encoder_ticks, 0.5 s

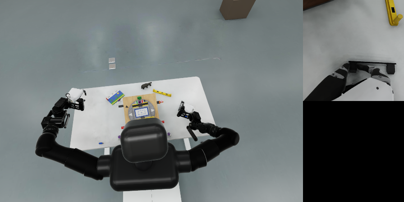R joints 44 -53 5 98 -68 -28 -29, 431 -291 9, 29 51 -81, 90 -43 6, 14, tips -3 146 196, -4 164 211, -20 118 166, -41 123 160, -62 131 156. L joints -97 67 34 -67 76 5 -19, 512 415 174, 27 -25 -93, 92 -20 32, 31, tips 13 116 202, 14 168 216, 27 115 170, 49 119 164, 70 124 158. Camera -108 -35 1151, 49 -3 -87, -8 -100 -1
2551,1442,2107,3162,1280,1731,1721,14,-3,146,196,-4,164,211,-20,118,166,-41,123,160,-62,131,156,948,2807,2434,1288,2910,2101,1835,31,13,116,202,14,168,216,27,115,170,49,119,164,70,124,158

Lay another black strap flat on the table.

2584,1398,2123,3213,1298,1760,1695,0,-3,146,196,-4,164,211,-19,118,166,-41,123,160,-62,131,156,948,2807,2434,1288,2910,2101,1835,30,13,116,202,14,169,216,27,115,170,49,119,164,70,124,158
